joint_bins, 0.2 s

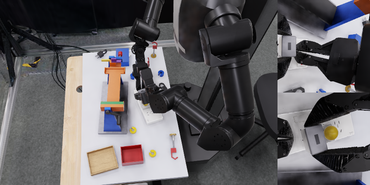R joints -21 -37 73 -110 -1 46 29, 226 2 37, 1 47 -88, 100 0 0, 0. L joints 9 45 -42 -123 0 38 -27, 227 37 94, 17 -62 -77, -97 -26 0, 40. Camera 312 724 1192, -5 -53 -85, -99 10 0

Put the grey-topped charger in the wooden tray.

128 128 128 128 128 128 128 0 137 141 139 111 136 132 128 78
